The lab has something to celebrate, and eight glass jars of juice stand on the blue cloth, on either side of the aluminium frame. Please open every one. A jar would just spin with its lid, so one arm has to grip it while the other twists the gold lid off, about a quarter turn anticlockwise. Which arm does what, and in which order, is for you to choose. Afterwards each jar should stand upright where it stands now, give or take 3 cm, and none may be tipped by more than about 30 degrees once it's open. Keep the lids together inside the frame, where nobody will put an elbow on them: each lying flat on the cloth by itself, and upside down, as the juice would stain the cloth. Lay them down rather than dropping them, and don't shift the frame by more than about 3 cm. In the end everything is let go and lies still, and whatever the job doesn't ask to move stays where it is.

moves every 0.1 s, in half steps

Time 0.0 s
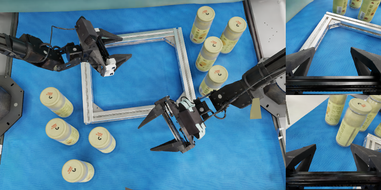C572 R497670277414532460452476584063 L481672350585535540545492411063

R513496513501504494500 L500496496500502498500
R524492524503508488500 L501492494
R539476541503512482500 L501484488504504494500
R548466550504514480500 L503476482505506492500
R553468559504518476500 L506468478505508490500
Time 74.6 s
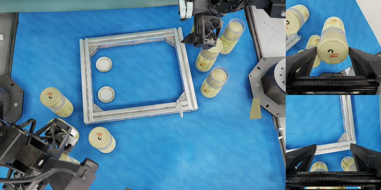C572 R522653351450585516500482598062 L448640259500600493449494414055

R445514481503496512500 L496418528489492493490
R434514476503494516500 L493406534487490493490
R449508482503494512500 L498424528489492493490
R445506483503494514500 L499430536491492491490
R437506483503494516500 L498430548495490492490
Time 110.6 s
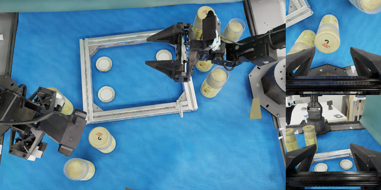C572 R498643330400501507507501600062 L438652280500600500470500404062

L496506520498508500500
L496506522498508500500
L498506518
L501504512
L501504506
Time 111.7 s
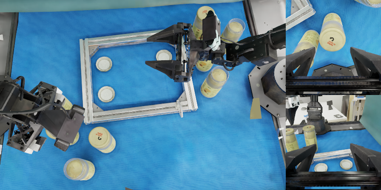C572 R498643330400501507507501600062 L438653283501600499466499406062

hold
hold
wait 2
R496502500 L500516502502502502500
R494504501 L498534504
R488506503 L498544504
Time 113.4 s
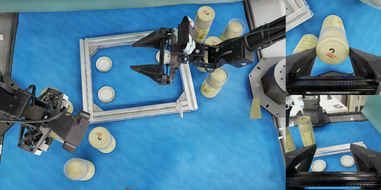C572 R487652331401510508508501600062 L437663283499600500466499406054

R461512509500502498500 L500494500500500498487
R461514509 L500478500500500498487
R461514509500502500500 L500460500
R461514505 L502430498495500494490
R461512507 L510408495487498489490
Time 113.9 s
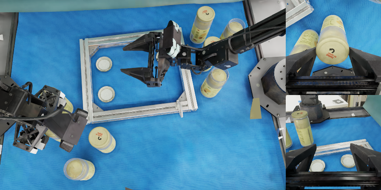C572 R480658331401513508508501600062 L436658284498600499466498406054

R471506506502500502500 L510418495487498489490
R473502506 L514418505489498485490
R471502506 L519414516490498481490
R471506506502502502500 L520408520490496479490
R471506506 L526408530494494475490
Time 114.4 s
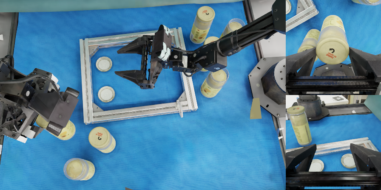C572 R476663332401515508508501600062 L438643287506600493467495406054

R472504502 L525412538496492476490
R472504500 L528412545498492474490
R478496498 L521434534500494480490
R476500498 L521440540502492478490
R472504498 L524440550504492474490
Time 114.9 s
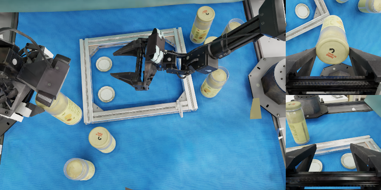C572 R472668332402515509509501600062 L442632296518598493472499404054

R470504495 L525438560504490472490
R470504495502500504500 L516450572508486477490
R468504495 L503464579513484483490
R470502495 L498472572513486487490
R468500497 L486488569512484495490
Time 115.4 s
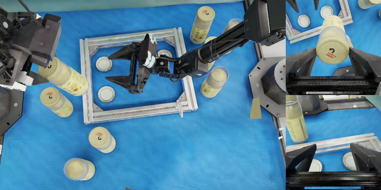C572 R468673332402516509509500600062 L443627311527596503482508402054

R466498497501502506500 L478506566512482501490
R468498499501502506500 L473516564510482503490
R464494497501500506500 L469526560507482507490
R460490497501500508500 L465536553505480508490
R462488501501502508500 L470536544503482510490
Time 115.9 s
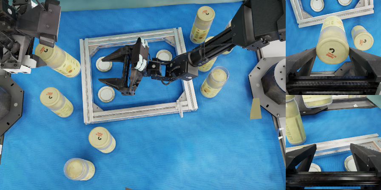C572 R462677332402515510510500599062 L436634324519598511496512401054

R460486501501502508500 L471542538499482510490
R456484498503500510500 L471550538497480512490
R462480501501500510500 L478544528497482510490
R462476499501500510500 L480548522493482511490
R458474502501500512500 L480556520489480511490
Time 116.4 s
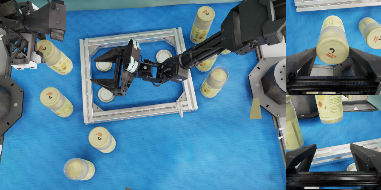C572 R455678332401511511511500599062 L430645331508599510507509401054

R454472502501498514500 L482560521485478511490
R458472502501498512500 L485552517485480509490
R468470503501498512500 L493536509492488505490
R471470506499498510500 L498528504494492501490
R473472510499500510500 L500526504494492501490
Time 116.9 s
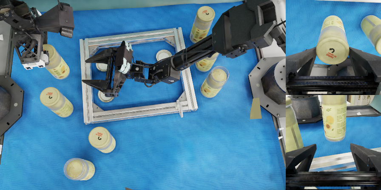C572 R449677331401507509509500600062 L427655334501600502518502402054

R473468512499500512500 L502526504494492499490
R475470510499500510500 L500522504496494500490
R475468510499500510500 L502518502
R477468514499500510500 L504516500
R481470512499500508500 L502512500
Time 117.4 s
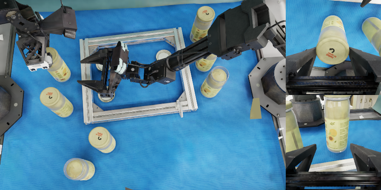C572 R446677331400504507507501600062 L427660334500600500521500402054

R481472516499502508500 L504510498
R479470516501502508500 L504512500
R481470514501500508500 L504510500
R485470513499500508500 L504506500
R489472515499502506500
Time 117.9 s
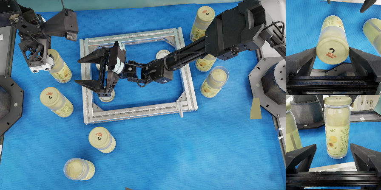C572 R444677331400503506506501600062 L427662334500600500521500402054

R491470513499502506500
R491468513499502506500
R491470513499502506500
R493472511499502506500 L502498498
R495478508 L500498498
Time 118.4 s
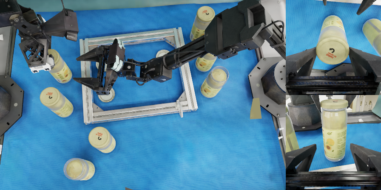C572 R443676333400502507507501600062 L427662334500600499521499402054

R498480500 L502498500
R498482500
R498482498
R498488498
R498490500
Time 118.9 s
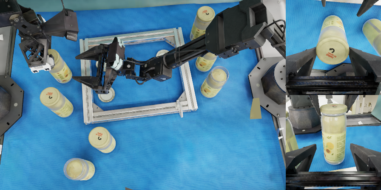C572 R442674333400501507507501600062 L427662334500600499521499402054

R500496500
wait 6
R500504498
hold
hold
hold
R484502503
R467504507500502500500
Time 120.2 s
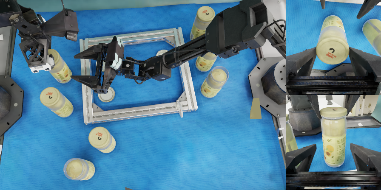C572 R441672333400499507507501600062 L427662334500600499521499402054

R451508506
R445522507
R443524505
R445524505
R455526504
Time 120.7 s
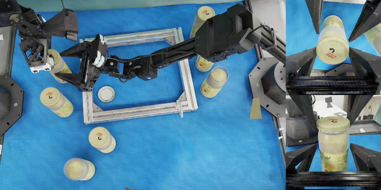C572 R429671334400499508508502600062 L427662334500600499521499402054

R462524503
R478526504
R490522501
R498522502
R498524502
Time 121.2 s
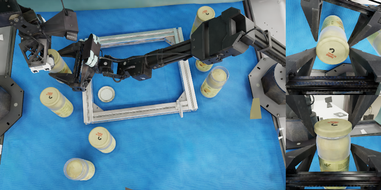C572 R426671334400499508508502600062 L427662334500600499521499402054

R498522502
R498520502
R500516502
R500510502
R500506502
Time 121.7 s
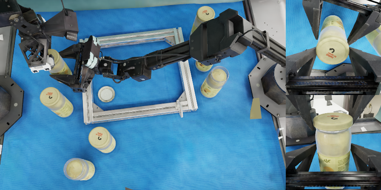C572 R425673334400500508508501600062 L427662334500600499521499402054

hold
R500498500502502500478
R500502500502500500478
R500500496500500500487
R500502498500500500487 L500498500500496500490
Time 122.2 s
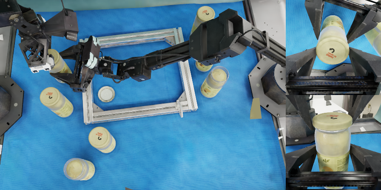C572 R425674334400500508508501600054 L427662334500600500521500402054

R500500498500500500487 L500498498500482500490
L500500498500468500490
L500500500500450500490
L498500500500438500490
L500500500500422500490
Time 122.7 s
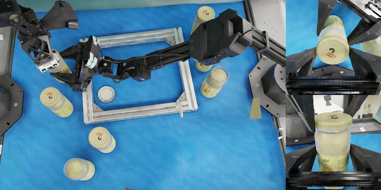C572 R425673335400500509509501600054 L427662334500600500554500416054

L500500500500412500490
L500502500498398500490
L498500500500388500490
L498500500500382500490
L498500500500380500490
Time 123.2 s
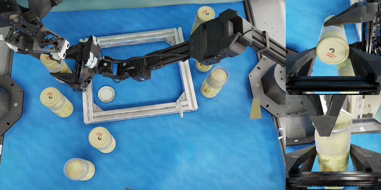C572 R425674335400500509509501600054 L427662334501600500599499488054

L498500500500382500490
R500492500 L496504500498386502490
R500492502 L496494500498432504490
R500490500 L496484500500474504490
R500492500 L494488498500494504490
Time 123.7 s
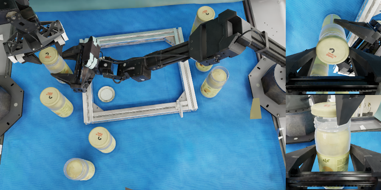C572 R425675335400501509509501600054 L428659334501600500589499546054

R500492500 L494490499
R500492500 L494490499
R500494502 L496488500
R500492500 L496488502
R500494500 L494490499
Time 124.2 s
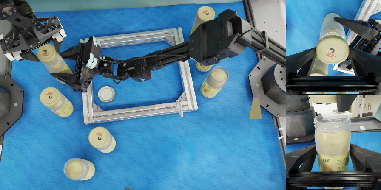C572 R425675335400501509509501600054 L428656334502600500589499546054

R500494500 L494492499
R500496500 L494498499
R500494500 L496502500
R500494500 L496506500
R500494500 L496506502
R500494500 L496506502
R500492500 L496506500
R500494500 L496508500
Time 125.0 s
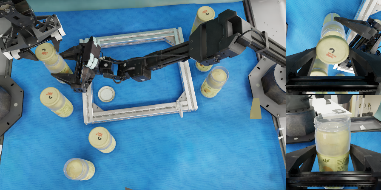C572 R426675335400501509509501600054 L428654335501600500589499546054

R500492500 L496506500
R498494500 L498504500
R500494500 L498504500
R500494500
hold
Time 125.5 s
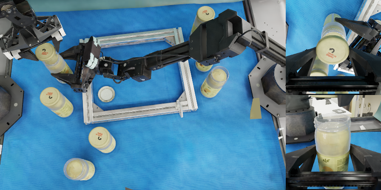C572 R426675335400501509509501600054 L427655335500600500589500546054

hold
R498496500
hold
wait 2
R500500500500500500514 L508498497501502494490
R500500502500500500509 L519496494503504488490
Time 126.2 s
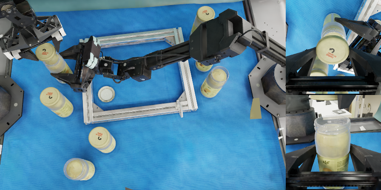C572 R426673335400500509509501600058 L428655335502600500589498546054

R500500500500500500507 L533490487506506480490
R502520500 L544486484506508474490
R512522497 L552486478508510471490
R522512498502500498500 L558484477509510467490
R541516495 L564484475509510463490
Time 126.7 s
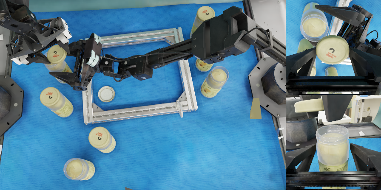C572 R427669335400497509509500600062 L438652331521598506589478540054

R553524494 L568482476509510461490
R569526492 L570482474509512461490
R581530491499498494500 L573482472511512459490
R587528487499498488500 L568482474509510461490
R590526483500496482500 L564482473509510463490
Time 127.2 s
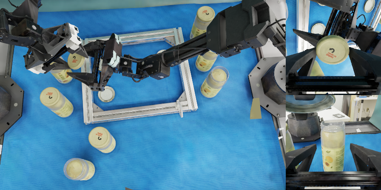C572 R440668334400497508508500600062 L451649327546588510582453532054

R578528482500496480500 L552484480507508468490
R578524476500494478500 L548484480508510471490
R583528473498494474500 L548486482506508470490
R587526469498494472500 L550486480507510468490
R587526467498492472500 L550488480509510469490
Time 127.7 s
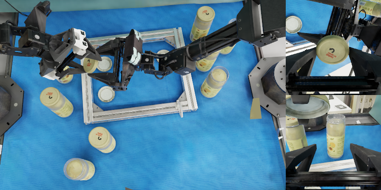C572 R458664330401509506505498600062 L463647323567573511570432524054

R589526465498492472500 L548486480508508471490
R589524467498494472500 L548486480508510471490
R587520467500494474500 L546486482509510469490
R587520467500492476500 L546486482509508469490
R581520469500492478500 L542488481506508470490
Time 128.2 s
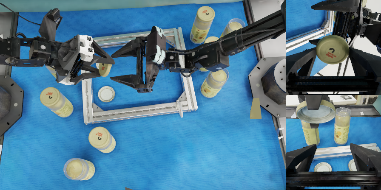C572 R475658325402519501501497600062 L473645319582556511554418517054

R577516472499494484500 L542488481508510471490
R575510472499494490500 L541488485509508469490
R566512473499494492500 L537486487506508470490
R562504475496496498500 L535486487508508471490
R560496475496496504500 L535486487510508471490
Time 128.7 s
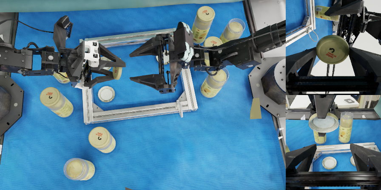C572 R489648321401515498498497600062 L481643317592538509537408511054

R552502476496496504500 L531486487510506475490
R548502478496496504500 L529486488508506475490
R544504480496496506500 L527484492508504473490
R538506479498496504500 L525484492508504475490
R532510479498496504500 L527470492508504471490
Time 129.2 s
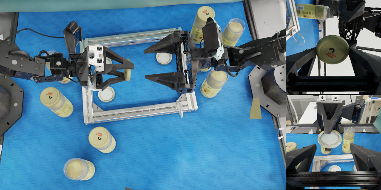C572 R498637318400501496496499600062 L487642315598520508520402506054

R530510478496494504500 L529462492509504467490
R515526483 L523460494508502473490
R503542488499498492500 L518464496508502479490
R495554490499498486500 L516464495505500482490
R491558489499498484500 L516466495505500484490
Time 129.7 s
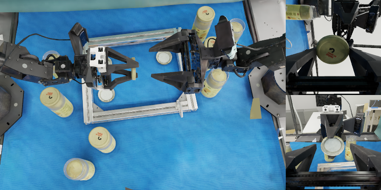C572 R501632316400493495495501600062 L491638315599507508507400503054

R487560493501498484500 L516466495505500484490
R487558493501498484500 L512468497505500486490
R489554493501498486500 L508472499503500490490
R489550493501498486500 L506476499503500492490
R490550495501500486500 L504476498502502494490
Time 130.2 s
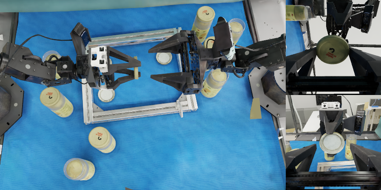C572 R501633316400494495495501600062 L492637315600503508503400502054

R490552495501500486500 L504478498502502494490
R491552493501498486500 L502478500502500494490
R493538493501498488500 L502480500502500494490
R496522496501498494500 L500484502
R498512498 L500486500
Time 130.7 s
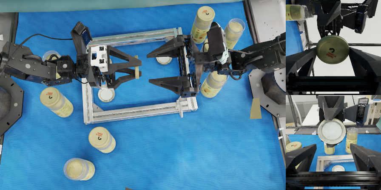C572 R499639316400500494494500600062 L493635314600501507501400501054

R498506500 L498494500
R500502500
hold
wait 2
R486502499
R470500494
